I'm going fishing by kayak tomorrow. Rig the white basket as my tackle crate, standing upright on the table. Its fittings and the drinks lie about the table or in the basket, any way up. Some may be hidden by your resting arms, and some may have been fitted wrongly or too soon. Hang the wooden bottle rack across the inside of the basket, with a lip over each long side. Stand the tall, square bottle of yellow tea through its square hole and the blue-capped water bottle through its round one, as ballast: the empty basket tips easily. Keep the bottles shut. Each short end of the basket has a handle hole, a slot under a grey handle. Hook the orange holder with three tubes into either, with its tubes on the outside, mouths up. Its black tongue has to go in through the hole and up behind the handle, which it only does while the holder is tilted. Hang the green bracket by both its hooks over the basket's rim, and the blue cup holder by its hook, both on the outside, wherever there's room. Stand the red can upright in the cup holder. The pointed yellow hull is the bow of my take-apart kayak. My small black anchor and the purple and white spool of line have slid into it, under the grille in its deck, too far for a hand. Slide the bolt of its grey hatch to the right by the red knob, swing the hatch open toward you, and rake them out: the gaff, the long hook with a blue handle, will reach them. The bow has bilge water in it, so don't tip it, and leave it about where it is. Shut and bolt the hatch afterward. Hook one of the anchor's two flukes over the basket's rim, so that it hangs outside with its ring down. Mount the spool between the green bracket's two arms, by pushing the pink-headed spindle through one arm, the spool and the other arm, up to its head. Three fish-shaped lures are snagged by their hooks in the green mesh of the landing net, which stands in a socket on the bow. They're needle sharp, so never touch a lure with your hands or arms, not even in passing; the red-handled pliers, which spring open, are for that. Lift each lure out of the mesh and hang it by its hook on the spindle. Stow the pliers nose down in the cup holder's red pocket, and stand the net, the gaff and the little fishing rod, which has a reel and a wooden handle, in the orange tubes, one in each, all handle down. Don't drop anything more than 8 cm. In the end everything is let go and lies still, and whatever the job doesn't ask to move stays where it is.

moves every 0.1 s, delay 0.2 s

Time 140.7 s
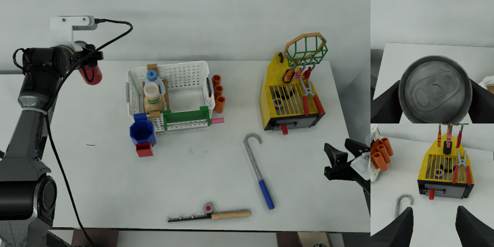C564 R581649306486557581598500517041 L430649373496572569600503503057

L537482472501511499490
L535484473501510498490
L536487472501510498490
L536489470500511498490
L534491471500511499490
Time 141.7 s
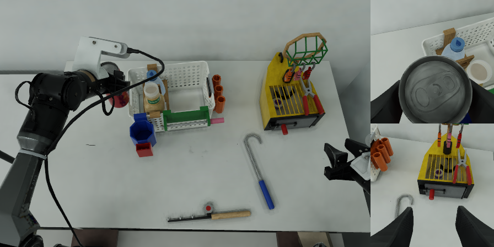C564 R581649306486557581598500517041 L453643349514574566597502477057

L527501475498510498490
L524505480498509498490
L520508485498507498490
L517510489498506498490
L515508493499505498490
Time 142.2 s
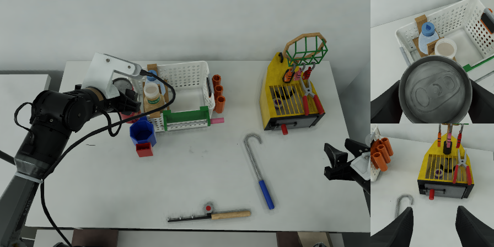C564 R581649306486557581598500517041 L462644337523576561593501463057

L513507498500503498490
L511506501501502498490
L509507502501502497490
L508507503
L508507503
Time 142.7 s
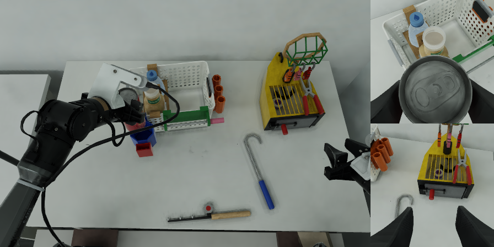C564 R581649306486557581598500517041 L464647334525577559592501460057

L507505504
L507502504
L507500503
L507499503
L507499503
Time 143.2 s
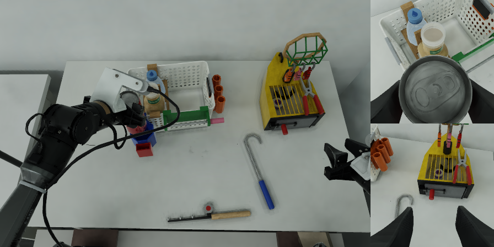C564 R581649306486557581598500517041 L464650334525577559591501460057

L507499503
L506499503
L505500502
L503501502
L502501502
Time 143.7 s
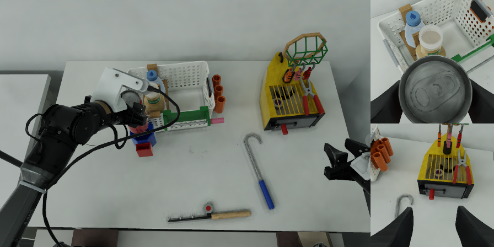C564 R581649306486557581598500517041 L465649334527576559591499459057

L501500502
hold
hold
hold
hold
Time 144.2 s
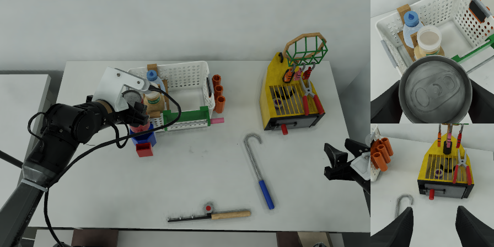C564 R581649306486557581598500517041 L466650335527576559591499459057

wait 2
L500507499
L499513497501500500490
L499518497
L499520497
L499526497
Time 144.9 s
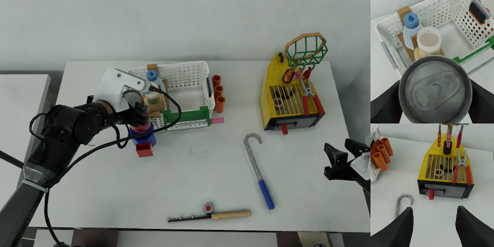C564 R581649306486557581598500517041 L466650335528574562591500459057

L498531496496500502490
L498540495495499502490
L497548494493499502490
L497555493491499503490
L496560491488499504490
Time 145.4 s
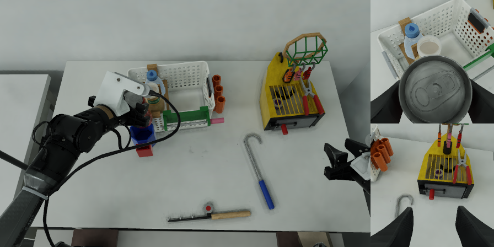C564 R581649306486557581598500517041 L467650337530568567591501458057

L494563489485499505490
L494567486483499505490
L493570484481499506490
L493570483480500506490
L493569482479500506490
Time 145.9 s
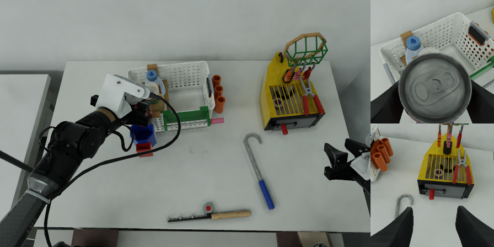C564 R581649306486557581598500517041 L468650340532559574591502459056

L492572482478500507490
L492572481478499507490
L493571481478499507490
L492571480477500507490
L492571479477500508490
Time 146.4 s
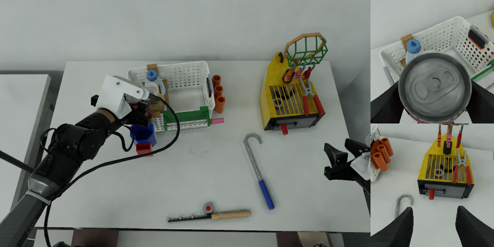C564 R581649306486557581598500517041 L468650340532558575591502459057

L492571479477500508490
L492571479477500508490
L493572479476500508490
L493572479476500508490
L492571479477500508490
L492571479477500508490
L492571479477500508490
L492571479476500508490
L492571479476500508490
L500500500500500500490
hold
L500510499497500501490
L500510499497500501490
L499506499497500501490
L499501499497500501490
L499500497497500501490
L498500494497500501490
